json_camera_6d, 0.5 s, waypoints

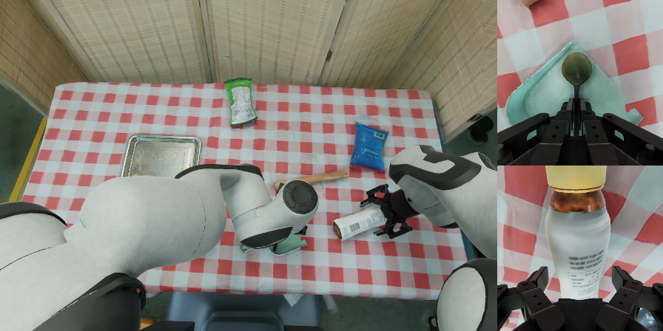R 357 155 837, -41 47 78, 33 88 -35, 76. L 97 184 847, 0 38 92, 94 32 -13, 6. Camera 878, 1 -37 -93
{"right": {"position": [0.357, 0.155, 0.837], "rotation": [0.851, -0.112, 0.513, 0.328, 0.876, -0.353], "gripper": 0.076}, "left": {"position": [0.097, 0.184, 0.847], "rotation": [0.341, -0.868, 0.362, 0.940, 0.316, -0.127], "gripper": 0.006}}

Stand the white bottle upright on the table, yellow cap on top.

{"right": {"position": [0.352, 0.161, 0.848], "rotation": [0.853, -0.116, 0.509, 0.328, 0.878, -0.349], "gripper": 0.032}, "left": {"position": [0.098, 0.180, 0.838], "rotation": [0.343, -0.870, 0.355, 0.939, 0.316, -0.132], "gripper": 0.024}}
